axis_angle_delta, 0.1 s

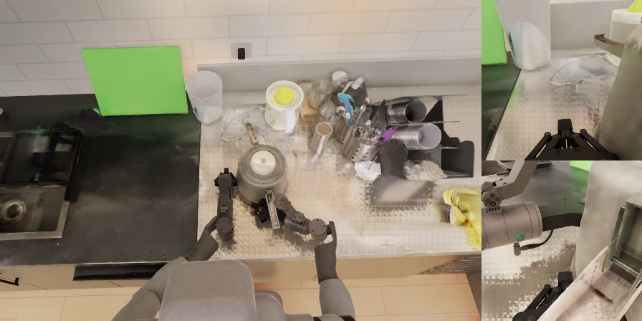R 444 -92 45, 49 84 -24, 86 -50 0, 0. L 592 5 52, 99 -4 -15, -4 -100 1, 0. Camera 4 -46 1222, 47 0 -88, -3 -100 -1

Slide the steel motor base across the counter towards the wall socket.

right position: 2.8 -1.9 1.8; rotation: 0.09 -0.65 -0.75 3.9
left position: -0.3 -3.4 0.9; rotation: -0.35 -0.20 -0.92 3.5
